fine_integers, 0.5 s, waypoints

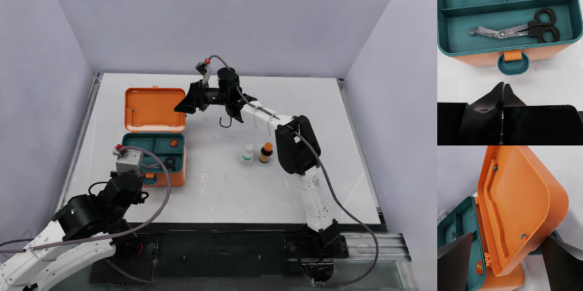R 451 140 182, 20 96 -18, 76 -27 -59, 72. L 154 251 179, 83 -10 -54, -12 -99 0, 0. Camera -185 39 940, 52 -3 -85, -1 -100 3
45108,13978,18231,-17051,-6389,-8173,7243,15387,25080,17857,27066,-1626,14745,0

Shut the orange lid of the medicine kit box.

36036,15220,24962,-14568,-12637,-13150,4584,15365,25016,17840,27060,-1642,14720,0
